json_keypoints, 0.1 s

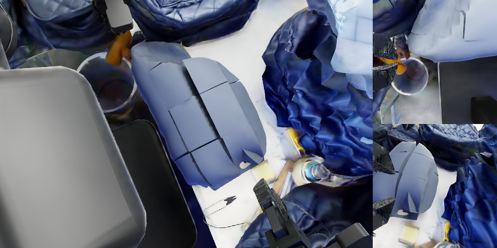R 336 -116 239, 15 72 -67, 35 -68 -65, 41. L 173 402 119, -8 -12 -99, -100 6 7, 7. Camera 179 -51 1001, 7 16 -98, 92 -38 0
{"right": {"points": [318.3, -203.1, 319.5, 325.2, -95.5, 258.6, 346.7, -137.0, 218.7]}, "left": {"points": [181.7, 416.1, 237.4, 158.9, 402.4, 119.6, 186.2, 400.8, 117.7]}}

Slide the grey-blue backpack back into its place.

{"right": {"points": [318.1, -203.3, 319.4, 324.8, -95.3, 258.9, 346.7, -137.2, 218.4]}, "left": {"points": [179.8, 416.0, 233.5, 156.2, 401.7, 115.9, 183.6, 400.0, 113.8]}}
